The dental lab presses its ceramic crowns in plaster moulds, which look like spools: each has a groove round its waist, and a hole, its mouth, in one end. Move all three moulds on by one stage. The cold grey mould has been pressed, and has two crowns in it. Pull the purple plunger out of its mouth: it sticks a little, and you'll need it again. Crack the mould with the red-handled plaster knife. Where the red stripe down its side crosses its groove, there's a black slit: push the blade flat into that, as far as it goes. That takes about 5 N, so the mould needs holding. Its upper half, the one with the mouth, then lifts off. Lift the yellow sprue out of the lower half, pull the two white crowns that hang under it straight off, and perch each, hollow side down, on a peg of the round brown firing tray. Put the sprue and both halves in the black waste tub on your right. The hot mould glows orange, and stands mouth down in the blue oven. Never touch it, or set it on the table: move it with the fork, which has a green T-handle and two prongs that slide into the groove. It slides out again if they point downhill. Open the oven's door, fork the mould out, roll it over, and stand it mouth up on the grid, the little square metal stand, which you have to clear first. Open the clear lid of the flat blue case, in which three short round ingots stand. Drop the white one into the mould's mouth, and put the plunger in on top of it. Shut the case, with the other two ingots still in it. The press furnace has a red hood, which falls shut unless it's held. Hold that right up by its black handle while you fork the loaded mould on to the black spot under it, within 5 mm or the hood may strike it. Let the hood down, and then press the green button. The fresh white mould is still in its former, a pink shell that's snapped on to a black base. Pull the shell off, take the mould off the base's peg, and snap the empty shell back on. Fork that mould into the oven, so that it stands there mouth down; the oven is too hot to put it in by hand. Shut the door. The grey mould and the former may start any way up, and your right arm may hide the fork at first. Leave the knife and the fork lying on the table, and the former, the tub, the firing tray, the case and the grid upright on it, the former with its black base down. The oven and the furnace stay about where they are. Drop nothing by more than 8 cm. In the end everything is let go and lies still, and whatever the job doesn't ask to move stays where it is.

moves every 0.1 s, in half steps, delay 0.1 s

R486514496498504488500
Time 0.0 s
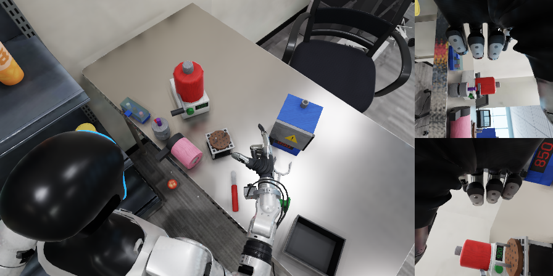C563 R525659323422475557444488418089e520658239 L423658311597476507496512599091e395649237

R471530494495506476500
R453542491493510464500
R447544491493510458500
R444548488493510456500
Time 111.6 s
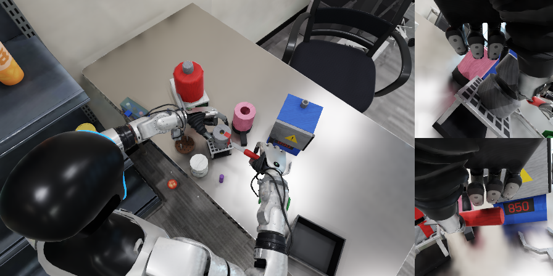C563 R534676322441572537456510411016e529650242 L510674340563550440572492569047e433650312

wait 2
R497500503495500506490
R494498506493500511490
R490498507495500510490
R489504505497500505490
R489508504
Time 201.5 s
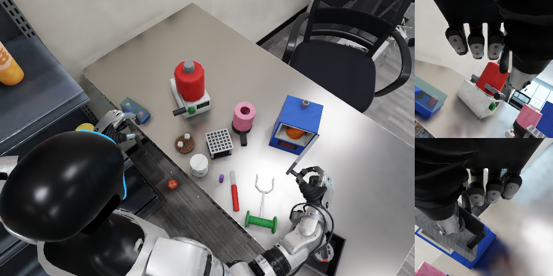C563 R566671307448526582415500447016e521659243 L453663338585551509514460591019e384636292

R528500487501500504500
R524500489
R517500488
R512500490
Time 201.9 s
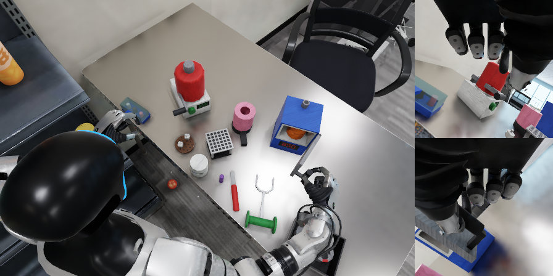C563 R568671307447526581417500445016e523657245 L453663338585551509514460591019e384636292

R510500491
R510500491
R510500491
R510500491
R508500491
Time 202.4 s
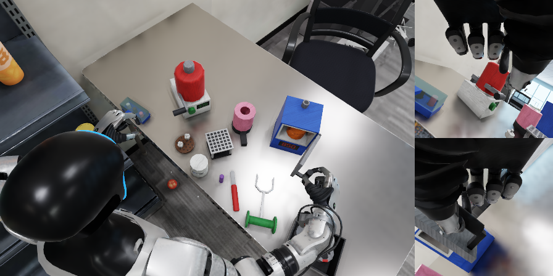C563 R568671307447525581416500445016e524657245 L453663338585551509514460591019e384636292

R508500491
R506500492
R504500493
R504500493
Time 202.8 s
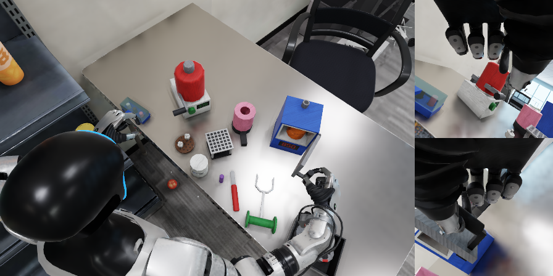C563 R569671307447524581416499446016e524657245 L453663338585551509514460591019e384636292

R504500493
R513500494500504500500
R522500495
R522500497500506500500
R518500499
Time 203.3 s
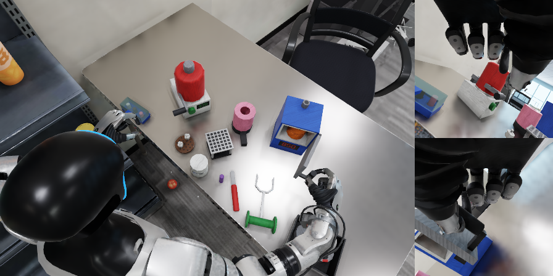C563 R572671306449524583415499448016e525656246 L453663338585551509514460591019e384636292

R514500498499506498500
R512502498
R513500500499504498500
R516500499499504498500
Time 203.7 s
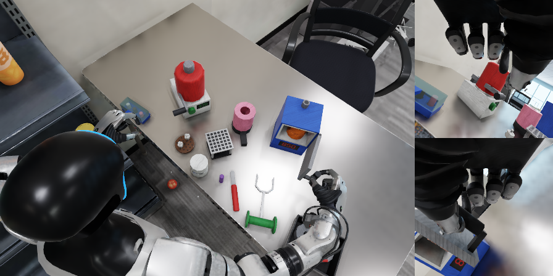C563 R574671306451524584413499450016e526655247 L453663338585551509514460591019e384636292

R515500500
R508500500
hold
hold
